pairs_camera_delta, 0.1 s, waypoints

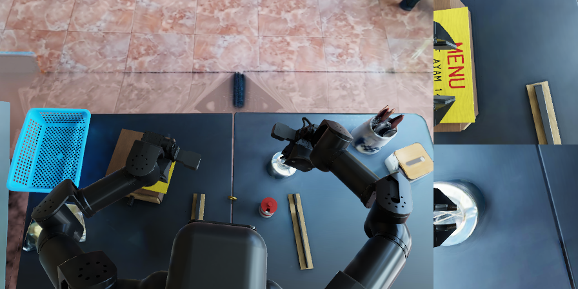R 256 42 1259, -31 30 90, 28 -88 39, 14. L -179 81 1183, -1 40 92, -31 87 -38, 56. Camera 1257, 1 -40 -92

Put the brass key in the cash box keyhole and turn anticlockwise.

R: position x=+0 y=+1 z=+0 rotation rx=+0.3 ry=+0.3 rz=-0.5 grip=+1 | L: position x=+11 y=+1 z=-4 rotation rx=+0.3 ry=+0.0 rz=+0.0 grip=-1
